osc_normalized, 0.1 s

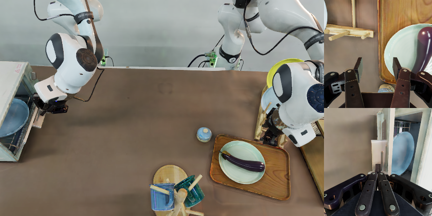R 538 -448 150, 2 -62 -78, -1 -78 62, 0. L 612 388 142, -26 6 -96, 92 -29 -27, 52. Camera 1045 -51 890, -59 6 -81, 2 100 6

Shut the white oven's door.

[0.000, -0.064, 0.042, 0.016, -0.006, -0.002, 0.99, -0.053, 0.050, 0.054, 0.018, 0.051, -0.008, -0.18]
